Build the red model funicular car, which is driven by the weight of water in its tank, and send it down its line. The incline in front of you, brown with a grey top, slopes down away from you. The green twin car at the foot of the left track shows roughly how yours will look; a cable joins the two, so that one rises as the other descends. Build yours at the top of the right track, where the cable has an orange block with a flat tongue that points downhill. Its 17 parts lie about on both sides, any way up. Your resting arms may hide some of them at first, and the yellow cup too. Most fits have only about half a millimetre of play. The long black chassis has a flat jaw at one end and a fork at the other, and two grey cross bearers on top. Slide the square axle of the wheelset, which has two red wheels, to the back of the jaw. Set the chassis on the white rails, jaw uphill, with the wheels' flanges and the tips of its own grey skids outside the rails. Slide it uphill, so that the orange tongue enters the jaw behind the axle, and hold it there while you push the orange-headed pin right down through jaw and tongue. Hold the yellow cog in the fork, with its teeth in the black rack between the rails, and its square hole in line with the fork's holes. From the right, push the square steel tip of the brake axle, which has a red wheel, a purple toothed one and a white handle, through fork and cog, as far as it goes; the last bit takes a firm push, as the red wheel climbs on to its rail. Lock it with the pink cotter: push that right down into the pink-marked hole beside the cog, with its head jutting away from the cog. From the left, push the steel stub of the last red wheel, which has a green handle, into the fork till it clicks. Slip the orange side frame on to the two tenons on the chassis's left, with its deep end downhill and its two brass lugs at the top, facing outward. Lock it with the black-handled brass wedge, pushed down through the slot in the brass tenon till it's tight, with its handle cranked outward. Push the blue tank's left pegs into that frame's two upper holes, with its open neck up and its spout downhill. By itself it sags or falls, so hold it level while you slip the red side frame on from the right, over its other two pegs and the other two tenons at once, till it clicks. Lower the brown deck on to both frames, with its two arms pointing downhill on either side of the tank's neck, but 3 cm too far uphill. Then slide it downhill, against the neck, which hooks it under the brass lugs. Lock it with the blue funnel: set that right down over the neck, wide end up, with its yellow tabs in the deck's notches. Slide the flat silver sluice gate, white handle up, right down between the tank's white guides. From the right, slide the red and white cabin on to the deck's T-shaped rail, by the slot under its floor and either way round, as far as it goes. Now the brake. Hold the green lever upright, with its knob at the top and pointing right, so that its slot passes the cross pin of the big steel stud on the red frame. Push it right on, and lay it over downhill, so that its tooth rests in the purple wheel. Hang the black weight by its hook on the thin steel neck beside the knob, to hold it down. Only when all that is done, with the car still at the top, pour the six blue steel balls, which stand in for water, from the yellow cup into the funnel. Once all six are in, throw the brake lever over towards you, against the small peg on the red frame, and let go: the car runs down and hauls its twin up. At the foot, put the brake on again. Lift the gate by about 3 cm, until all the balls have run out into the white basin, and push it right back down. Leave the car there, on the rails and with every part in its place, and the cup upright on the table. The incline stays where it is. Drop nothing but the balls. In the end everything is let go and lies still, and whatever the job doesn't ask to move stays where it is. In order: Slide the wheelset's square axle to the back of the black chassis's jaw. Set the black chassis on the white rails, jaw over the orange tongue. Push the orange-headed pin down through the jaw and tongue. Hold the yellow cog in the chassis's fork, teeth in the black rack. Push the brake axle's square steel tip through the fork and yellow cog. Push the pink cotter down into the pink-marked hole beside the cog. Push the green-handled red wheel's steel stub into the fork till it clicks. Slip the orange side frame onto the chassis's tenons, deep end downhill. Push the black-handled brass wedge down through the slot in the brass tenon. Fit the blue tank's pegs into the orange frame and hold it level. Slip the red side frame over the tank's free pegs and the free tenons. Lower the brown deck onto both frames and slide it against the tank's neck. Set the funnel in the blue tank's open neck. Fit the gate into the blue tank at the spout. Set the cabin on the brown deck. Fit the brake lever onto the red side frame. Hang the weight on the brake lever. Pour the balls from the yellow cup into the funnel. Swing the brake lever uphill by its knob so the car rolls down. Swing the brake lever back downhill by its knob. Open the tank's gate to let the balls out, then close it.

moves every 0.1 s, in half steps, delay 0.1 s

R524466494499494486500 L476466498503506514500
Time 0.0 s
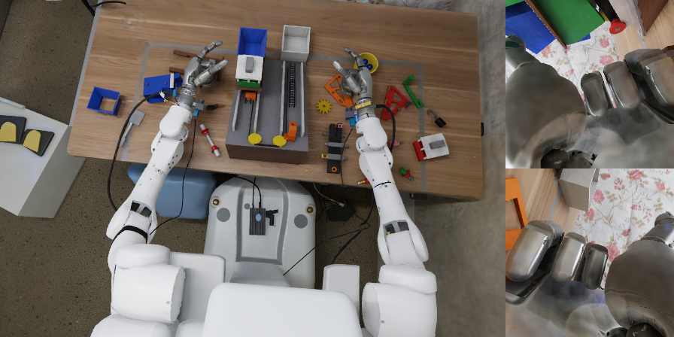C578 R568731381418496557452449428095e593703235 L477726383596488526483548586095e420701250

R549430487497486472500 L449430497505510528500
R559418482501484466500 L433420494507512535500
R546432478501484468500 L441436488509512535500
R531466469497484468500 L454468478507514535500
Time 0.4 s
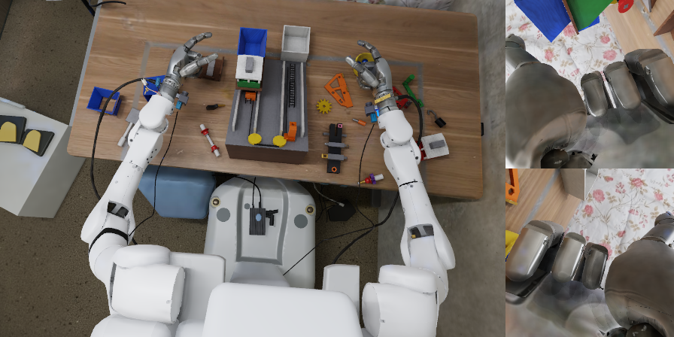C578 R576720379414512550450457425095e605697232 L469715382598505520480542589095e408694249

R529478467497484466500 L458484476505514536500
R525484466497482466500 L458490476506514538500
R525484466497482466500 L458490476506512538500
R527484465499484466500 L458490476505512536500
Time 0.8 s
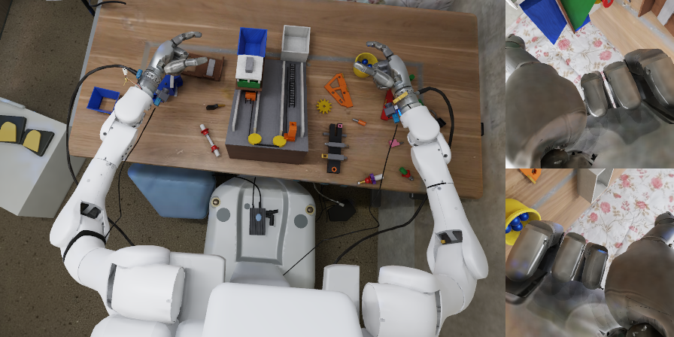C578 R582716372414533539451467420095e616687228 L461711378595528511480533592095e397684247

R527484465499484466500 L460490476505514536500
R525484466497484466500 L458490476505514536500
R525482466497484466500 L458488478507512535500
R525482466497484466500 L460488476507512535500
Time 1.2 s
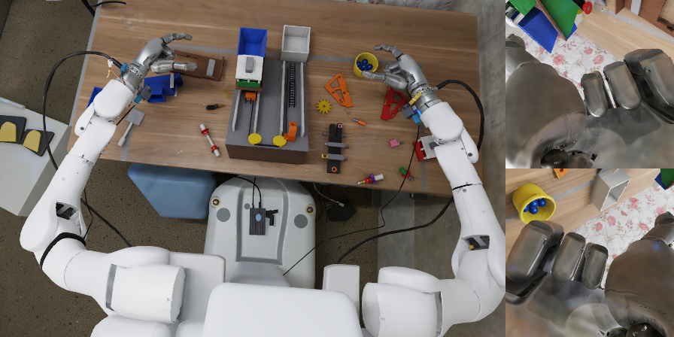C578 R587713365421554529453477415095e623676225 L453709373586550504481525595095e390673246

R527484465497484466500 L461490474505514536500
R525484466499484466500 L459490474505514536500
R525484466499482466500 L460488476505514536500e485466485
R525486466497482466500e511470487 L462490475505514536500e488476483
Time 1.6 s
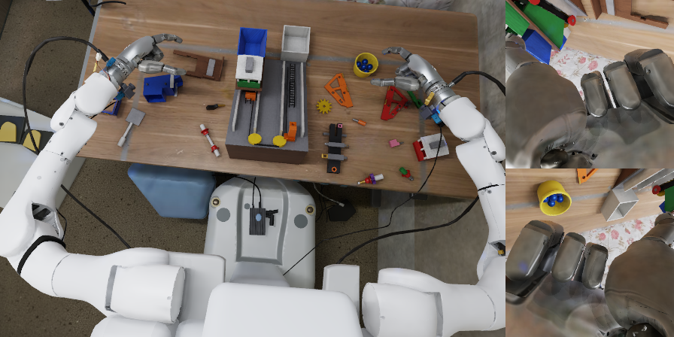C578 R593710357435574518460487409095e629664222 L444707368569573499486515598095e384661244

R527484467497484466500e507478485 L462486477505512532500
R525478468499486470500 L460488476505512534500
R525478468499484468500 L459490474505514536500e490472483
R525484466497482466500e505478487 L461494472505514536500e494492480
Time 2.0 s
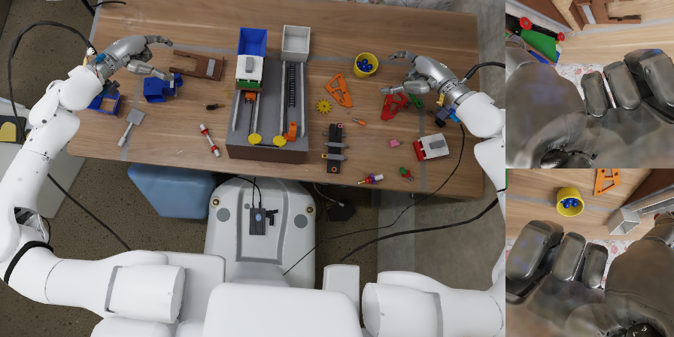C578 R598707352450586511467493406095e630658220 L437705364552585497491509599095e382655242

R525486466497484466500e501494486 L464490475507512531500
R523480468499484468500 L464488475507512531500
R523478468499484468500 L463490473505514534500e498510482
R523482470497486470500e499508490 L468490475503512532500e501524486
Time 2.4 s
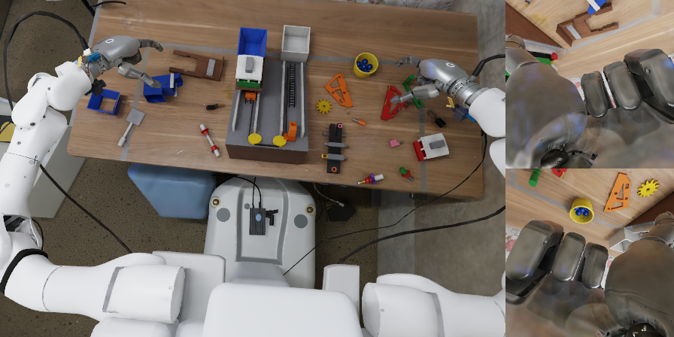C578 R603704345471596505477498403095e631654218 L428703359529596497498504600095e381653239

R519486472498488474500e497524492 L476484484506510524500
R510482483500490482500 L483480490508508517500
R505482493503494490500 L489492491503504510500
R505492491501494490500e496526500 L491500491501504508500e506530499
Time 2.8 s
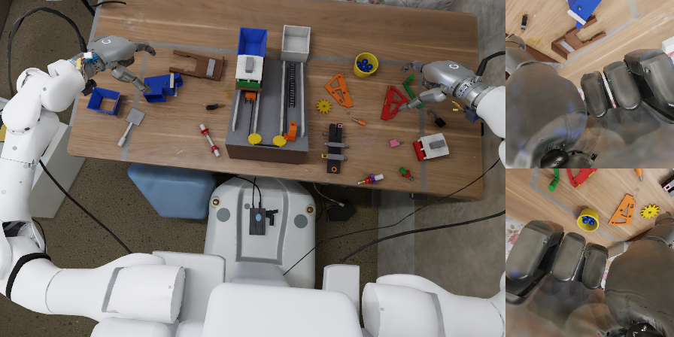C578 R607702340487599502485500401095e631655216 L423701356513599499504501600095e381656237

R507496487499494490500e494534503 L489500491501504512500e508536501
R503490492499494492500 L494490497503504510500
R505488493501494490500 L494486497505506510500
R507490491501494488500e496516502 L487490495503506510500
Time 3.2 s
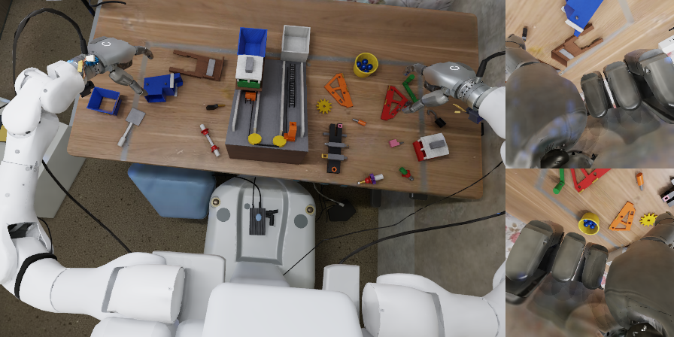C578 R608701337495600500489500401095e630659216 L421701355505600500507500600095e382660236

R507492489499494488500e494522503 L487496491501504510500e504518500
R502492496 L491498495501502508500e506520499
R498492502 L502494502
L504494502
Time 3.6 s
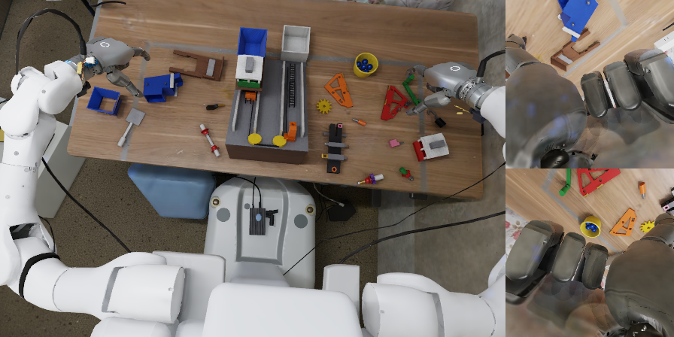C578 R609701336500600500491500400095e630661217 L419701353500600500509500600095e382662236

hold
hold
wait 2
L517524492498512502488
L535546485494524503488
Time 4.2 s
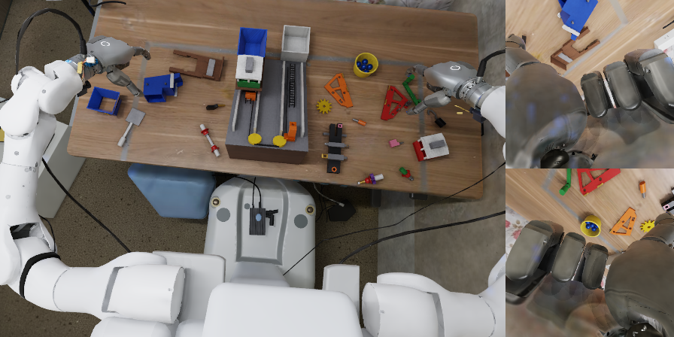C578 R609700336500600500492500400095e630661217 L420701353500600500511500599092e383662236

L531550485492524503495
L529548487494524505489e509514529
L535552487494528505488e513524535
L539544488494524503495
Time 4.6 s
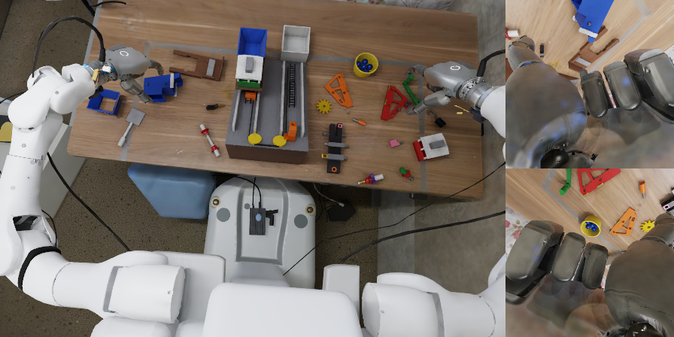C578 R609700336500600500491500400095e630661217 L427711350496600496528505596073e383661240

L535540491496522502489
L539546488496526504488
L533544489494524505495e519528536
L537542490494524503489e526534542
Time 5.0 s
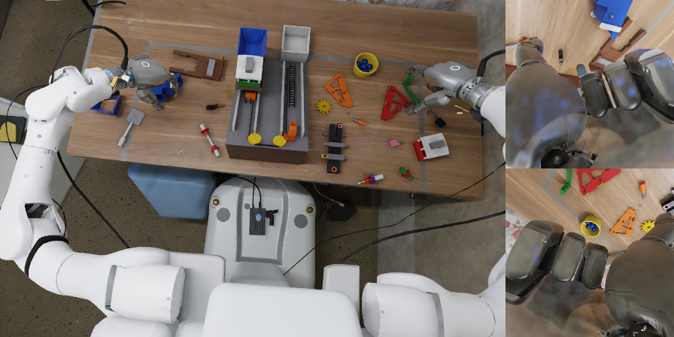C578 R609700336500600500491500400095e630661217 L434721346492599493544509589058e386665247

L543546492494528501488
L537540490496524502500
L537540492496524502489
L541546488494526503488
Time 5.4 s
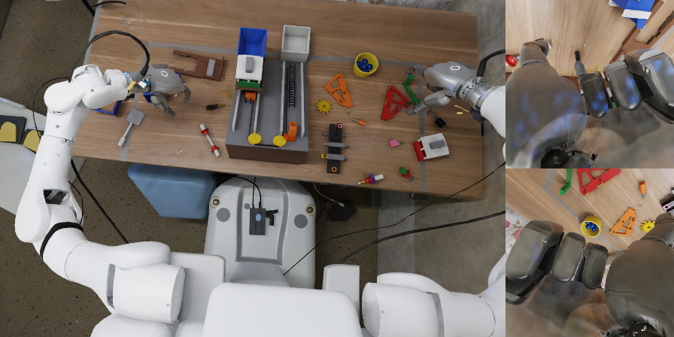C578 R609700336500600500491500400095e630661217 L441730343488599491559514580042e391670254

L539544490494522503500
L539542490494524503494
L537542490494526503493
L537540490494524503500
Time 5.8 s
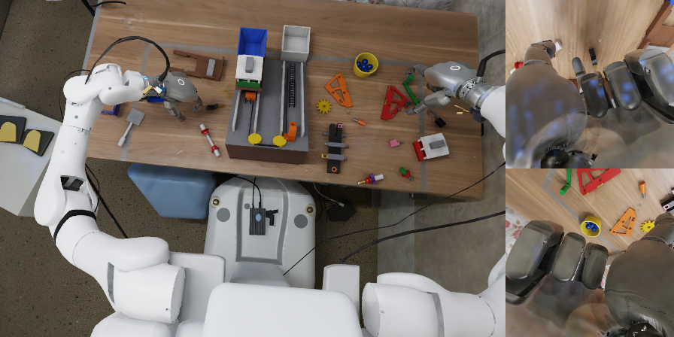C578 R609700336500600500491500400095e630661217 L448740340484598490571519568027e397674262

L524520498498512500500
L520516498498510500500
L518520494498512502500e508490521
L522522494498512500500e508488521
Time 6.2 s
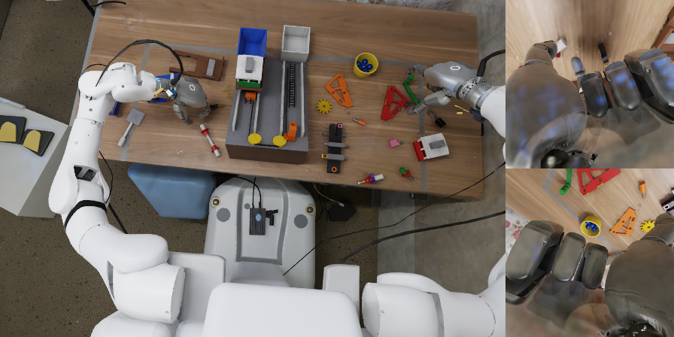C578 R609700336500600500491500400095e630661217 L452745339482598489578521559025e402676268

L512516497498510502500
L506514497498506502500
L512510497498506500500
L510510495498506500500
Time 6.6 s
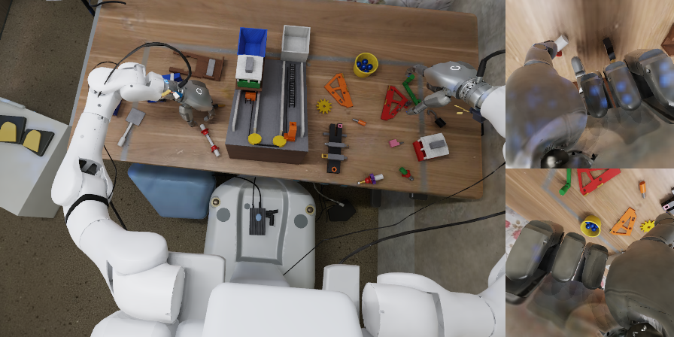C578 R609700336500600500491500400095e630661217 L455748338480597489581523554025e403674271

L510512497498506500500e503488514
L510512497498506500500e501484514
L500508498
L496502500
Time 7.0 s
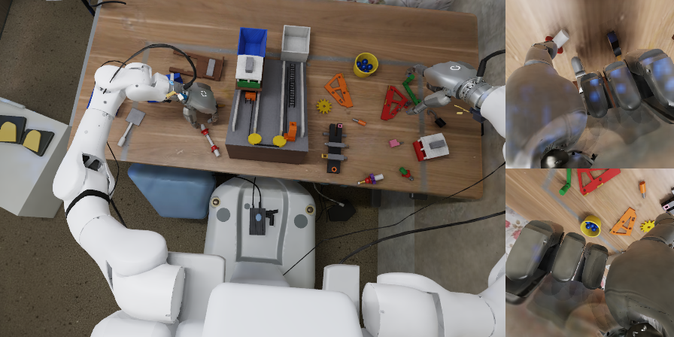C578 R609700336500600500491500400095e630661217 L458751337480597489583523550025e405673273

L496500502
hold
hold
hold
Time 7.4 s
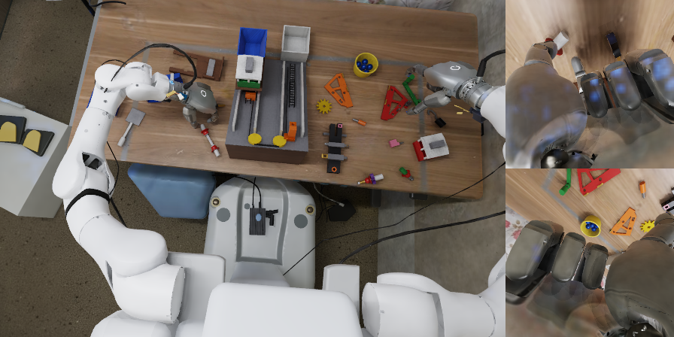C578 R609700336500600500491500400095e630661217 L457751337479597489583524550025e405673274

hold
L496514496
L496524496
L497522494
L499518494
L500518496e497488506
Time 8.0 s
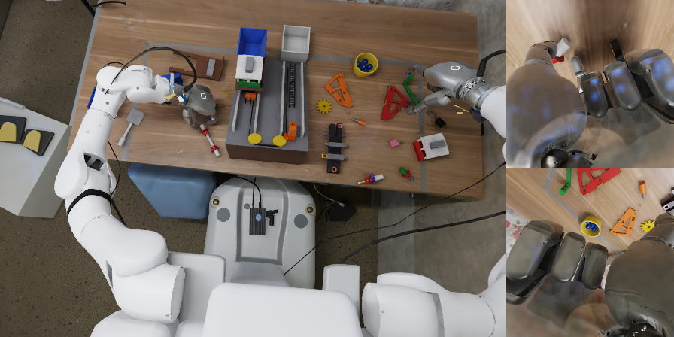C578 R609700336500600500491500400095e630661217 L456754337479597489583524550025e405674274

L500518496e495484509
L492516497498502502500
L494510499
L498506500
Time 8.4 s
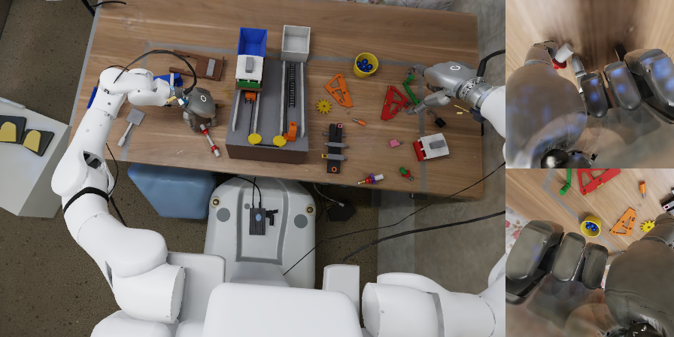C578 R609700336500600500491500400095e630661217 L456757336479597489584524550025e405672274

L502506500
L500508498e494488505
L500508498e492484505
L494504499
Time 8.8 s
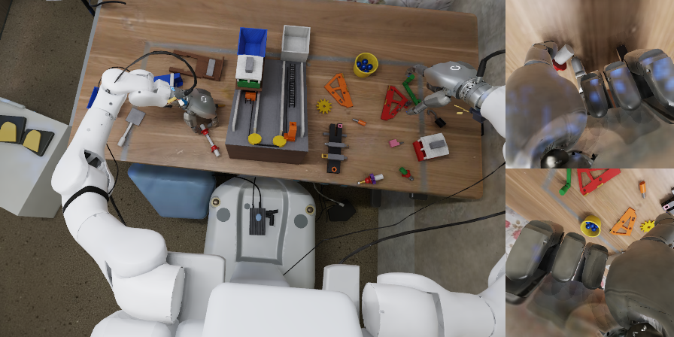C578 R609700336500600500491500400095e630661217 L456759336480597488584523549025e405672275

L494502501
L496502500
L496502500
L496502500
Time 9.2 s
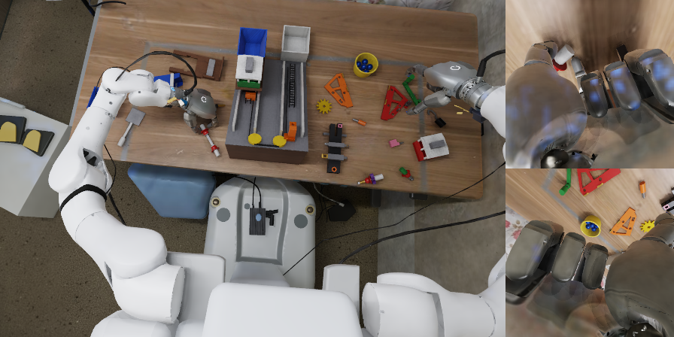C578 R609700336500600500491500400095e630661217 L456759336480597489584523549025e404670275

L496502500
L496502500
L496502500
L496502500
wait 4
L498502500500500502476
L498502500500500502476
L506498499500500498491
L506498497500500498491
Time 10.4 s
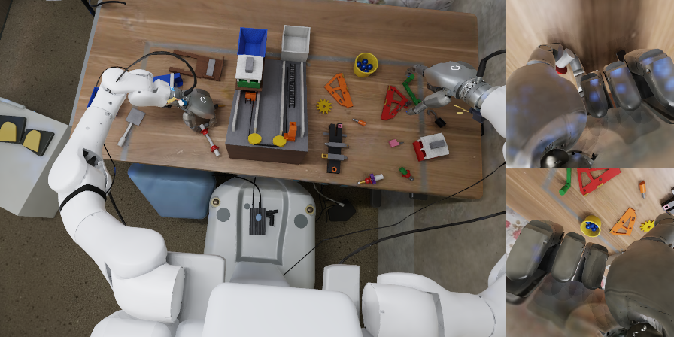C578 R609700336500600500491500400095e630661217 L455759336478597489583525550012e404670275

L506498497500500498491
L508482497
L508468497
L510458499
L508454503
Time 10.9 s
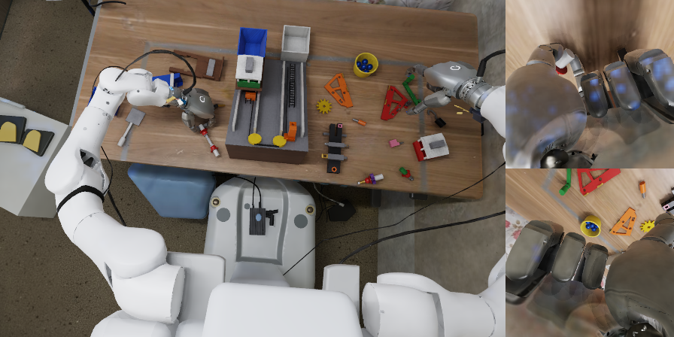C578 R609700336500600500491500400095e630661217 L454757335477597488583526550012e403669275

L511466505
L511482505e494486505
L510492501e498490504
L510492501
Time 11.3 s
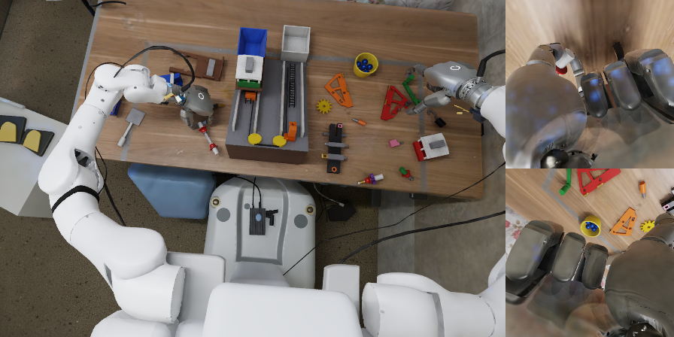C578 R609700336500600500491500400095e630661217 L454753336477597488583525550012e401667274

L512492501
L512492501
L512492501
L512492501
L512492501
L512492501
L510494499
L508496499
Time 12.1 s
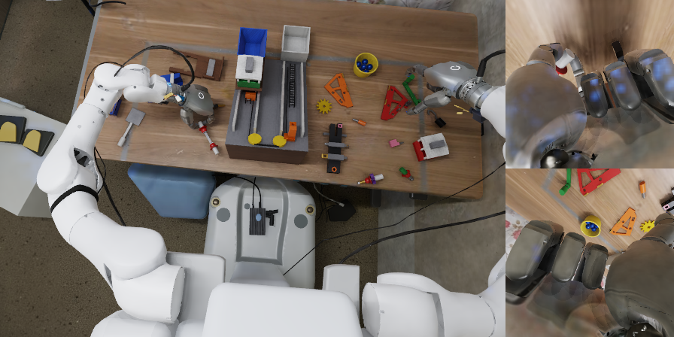C578 R609700336500600500491500400095e630661217 L455752336478597488583525550012e401667275

L504498500
L504498500
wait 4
R475490492510490501495
R448478485520478502495
R458482486516482502500
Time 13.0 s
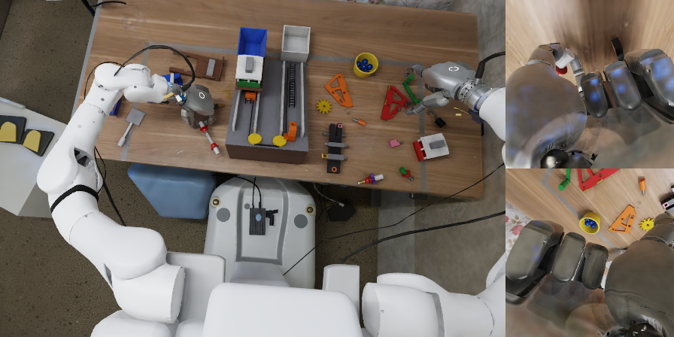C578 R606699335500600504496504400092e629663215 L455752336479597488583524550012e401667275

R460480486516484502495
R448474485522478502495
R460482486514484503500
R462482485514484503495 Le496486504
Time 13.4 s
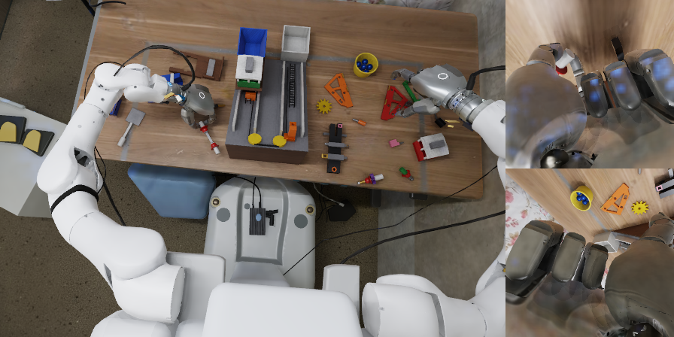C578 R597695332497599517510517402085e627669211 L455752336479597489583524550012e401666275

R448474483522478502495 Le494484505
R461482488516484500500 L494500501
R471486489512488501495 L470482505
R467482489514486503495 L447466509
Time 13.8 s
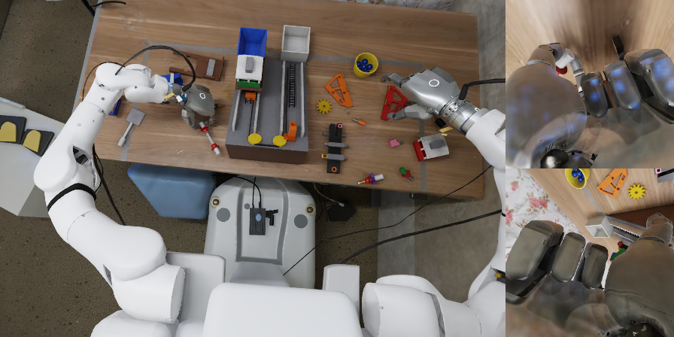C578 R589692330493596527520528406078e626673208 L456751335479597488584524549012e400664275

R456480486516482502500 L429458515502498498491
R473488492510488501500 L451472515
R473488490510488501495 L481458510502496496491
R465484489514486501495 L501438506501496492491e479462494
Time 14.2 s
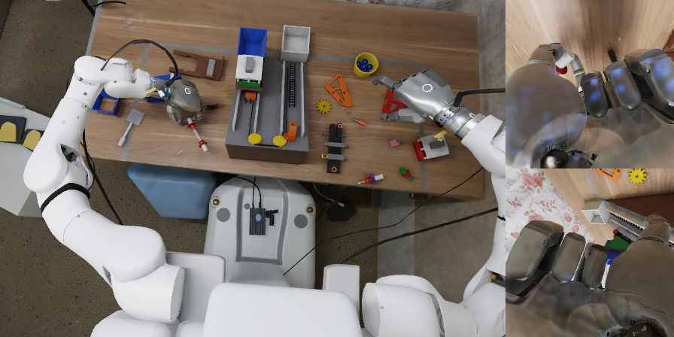C578 R582689328489593534529536411073e624675207 L447745337481597488584522550012e398660275

R456480486516482502500 L499424510503496492491e477456494
R473484492510488501500 L491452509
R473486492510488501495 L503454508502498496491
R465484489514486501495 L516444504499498494491
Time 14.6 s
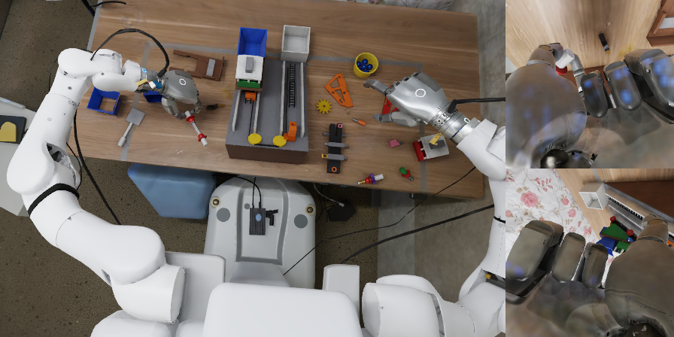C578 R576685326485590541537544418067e623677207 L448733338487598489584517551012e395655274

R456482486516482502500 L523430508501498492491
R471488491510488503500 L513454509
R471488493510488503495 L515458507502500496491
R465484489514486501494 L524448504499500492491
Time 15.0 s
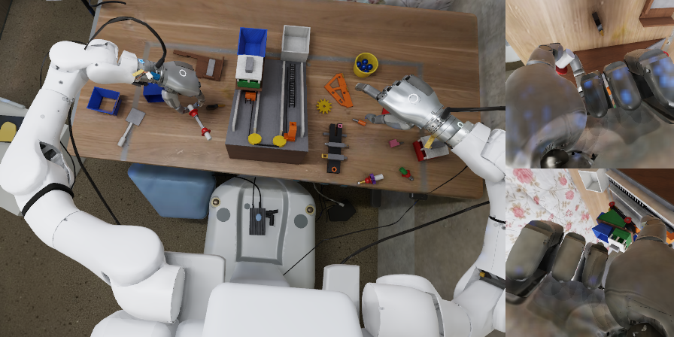C578 R569683324480586547544551426062e622680208 L452722339492599489584513552012e394651274

R456482486516482502500 L533434507499498490491
R469486491510488501500 L517458508
R471486493510488501495 L519460506500500496491
R465484489514484501495 L528450503499500494491
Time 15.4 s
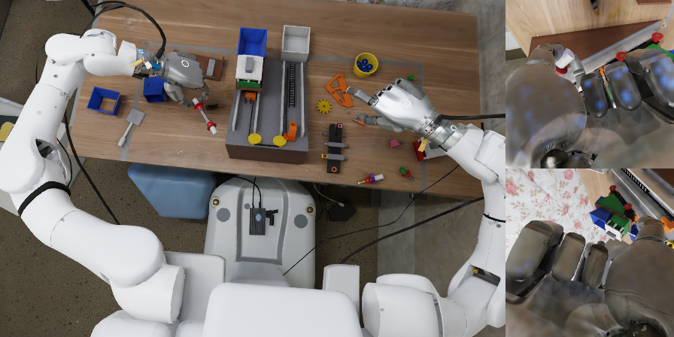C578 R562679322474581553551558436054e620683210 L458712339498599487585509552012e394648275

R456480486516482502500 L539436506499502492491
R471486493510488503500 L525456506
R469486491512488503495 L525460508500502496491
R463484489514484501495 L535452505497502494491
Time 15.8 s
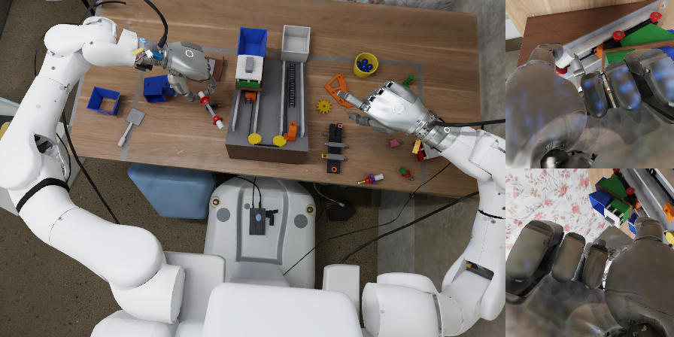C578 R556677320468576557555564446050e619685212 L464702340502599486586505551012e394646276

R456480486516482502500 L545440506497502492491
R471484493512488501500 L529460505
R469486491510488501495 L531462505500502496492
R463482487514484503495 L539454504497504494492
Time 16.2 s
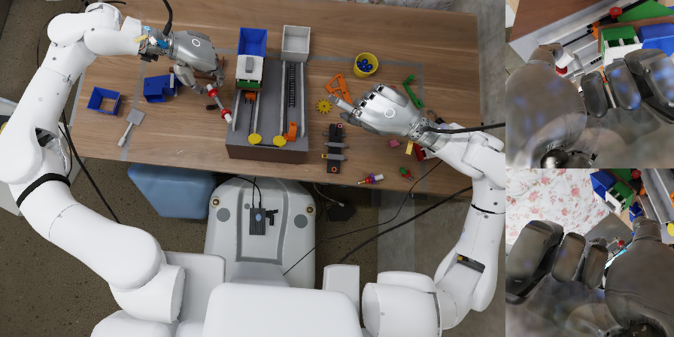C578 R549674318462570560559568458044e617688216 L471693340506599485587503550012e396644279

R454480484516482502500e496502518 L551440503497506492492
R471484491510488501500e507490507 L531460505
R471486491510488501500 L533464507498502496492
R465486491514484503500 L543460506496504496492
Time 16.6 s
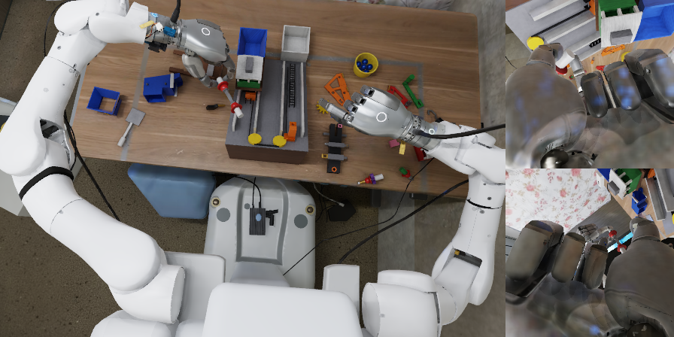C578 R543671316456564562562572470040e616688219 L479684340510598482588500547012e399642283

R455480486516480502500e498500524 L555450505495506494492
R471484491510488501500e513484509 L537466505
R471488491510488501500 L541472504498502498492
R463488487514484501500 L553472503496504498492
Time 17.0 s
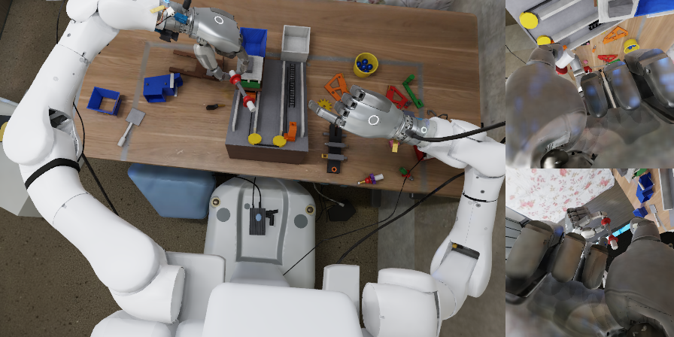C578 R536668314449558563564575483040e616688223 L487676341512597479590498544012e403640287

R456482486514482503500e502494522 L564466500498506496492
R471482491510488501500e517480506 L544476502
R477490492508490499500 L536492501498502498492
R477492492508490501500 L536504501
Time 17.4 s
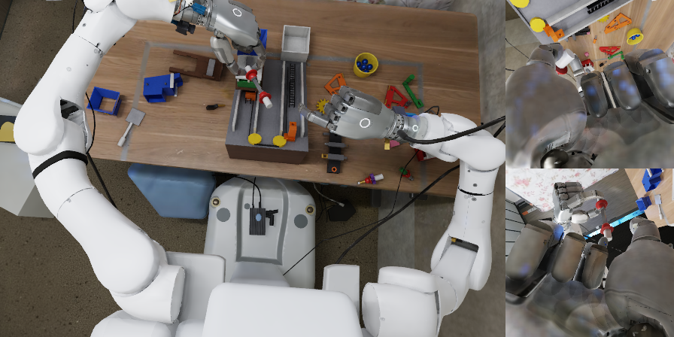C578 R530665312442552563564576495040e616687227 L497672341513597477591498542012e408639291

R477490490508490501500e509486505 L536508499
R481492492506492501500e518478498 L528508499
R485496493504494500500 L524506498
R487500495504496500500 L520506498
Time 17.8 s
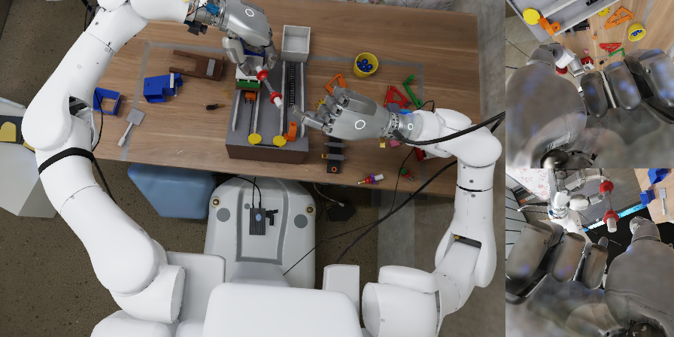C578 R526663311438549562564577503040e617685228 L504672340513596477591497541012e411640293

R490496497 L516506499e508512503
R490494497502496502500e510486501 L514506501e508512503
R489496495504494502500e512482501 L516506500
R492500497 L516506500
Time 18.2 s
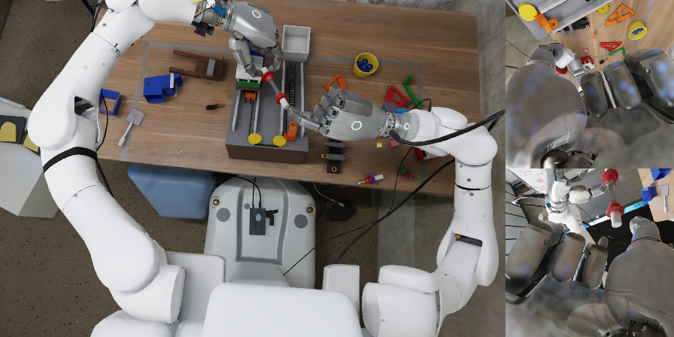C578 R524662311437547562563577507040e618684229 L507673340513596477591497541012e412641293

R494500497 L510502499
R498498498
hold
hold
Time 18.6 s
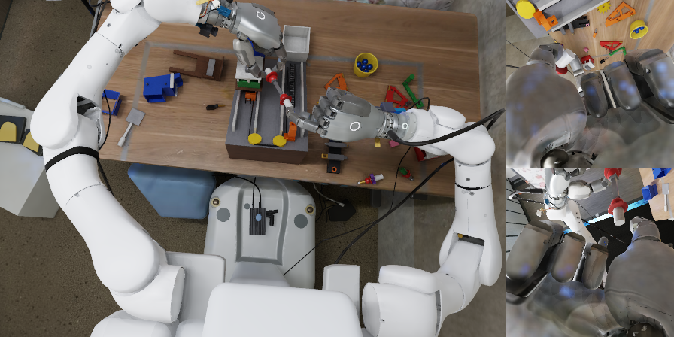C578 R523662310436546561563577508040e619683229 L509673340513596476591498541012e413641294

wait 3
R491506509502498498500
R485510515
R485510515502498498500
R487506511
R489504511500498498500
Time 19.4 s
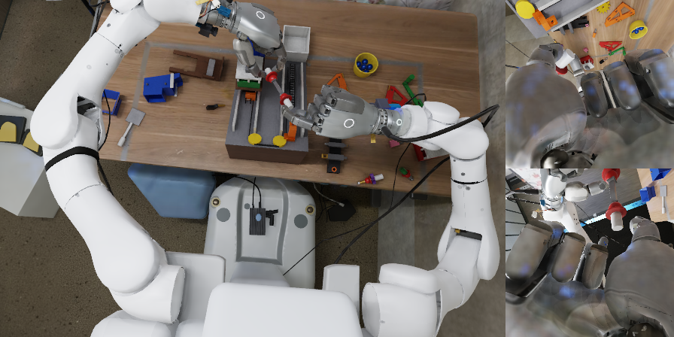C578 R521664312436547561565576509040e618683232 L509673340513596476591498541012e413641294

R489506511e503490514
R491508513e503490512
R495506509502500498500
R495504507
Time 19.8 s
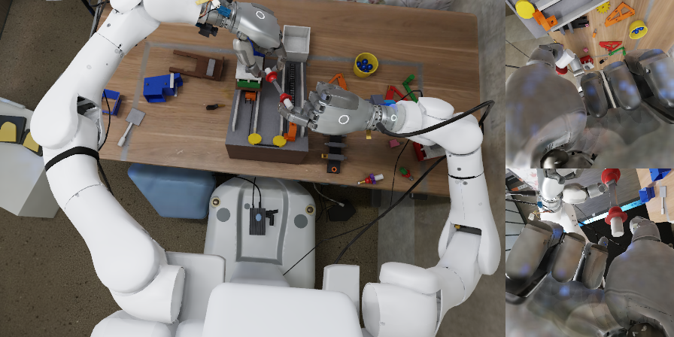C578 R519665314436547561565575510040e618682234 L509674340513596476591498541012e413641294

R493504507
R494504505
hold
hold
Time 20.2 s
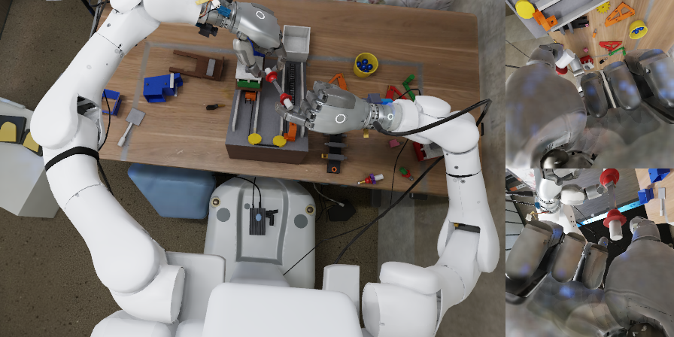C578 R518666315436547561566575511040e618682235 L509674340513596476591498541012e413641294

hold
hold
R500500502500500500462
R500500500500500500462
R500500500500500500491
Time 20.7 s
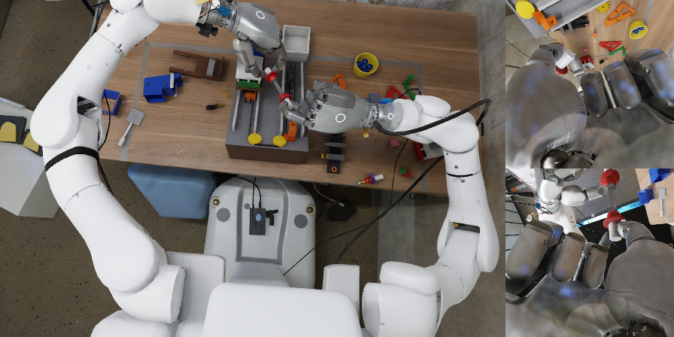C578 R518666316436547561566575510012e618682236 L509673340513596476591497541012e413641294

R500500500500500500492
R500500500500500500492
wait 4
L500500500500500500517
L500500500500500500517
L500500500500502500512
hold
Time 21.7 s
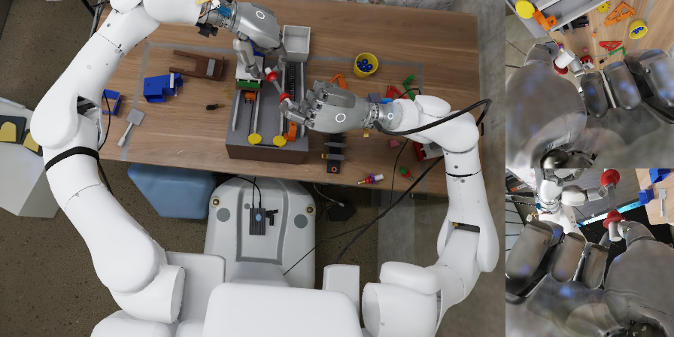C578 R518666316436547561566575511012e618682236 L508674340513596476591498541022e413641294

hold
hold
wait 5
L497478506
L493456511
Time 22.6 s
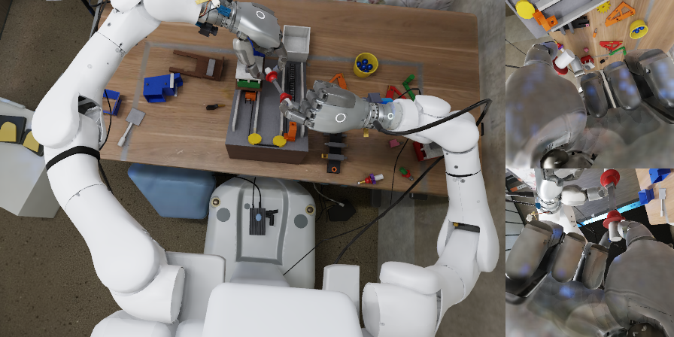C578 R518666316436547561566575511012e618682236 L508673340513596476591498541022e414640294

L494442517
L494442517
L495464513
L499486506
